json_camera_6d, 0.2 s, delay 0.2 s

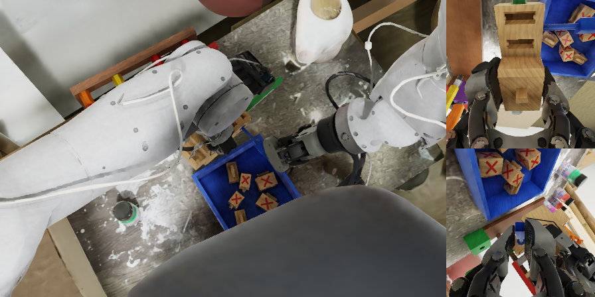R 83 9 922, -69 25 68, -58 38 -72, 11. L -19 -20 916, 1 21 98, 67 72 -17, 45. Camera 1022, 0 -21 -98
{"right": {"position": [0.083, 0.009, 0.922], "rotation": [0.438, 0.892, 0.114, -0.582, 0.377, -0.721], "gripper": 0.011}, "left": {"position": [-0.019, -0.020, 0.916], "rotation": [0.742, -0.657, 0.134, 0.670, 0.723, -0.168], "gripper": 0.045}}

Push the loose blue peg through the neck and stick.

{"right": {"position": [0.078, 0.002, 0.923], "rotation": [0.433, 0.894, 0.119, -0.581, 0.378, -0.721], "gripper": 0.000}, "left": {"position": [-0.019, -0.021, 0.916], "rotation": [0.742, -0.656, 0.134, 0.670, 0.723, -0.168], "gripper": 0.000}}
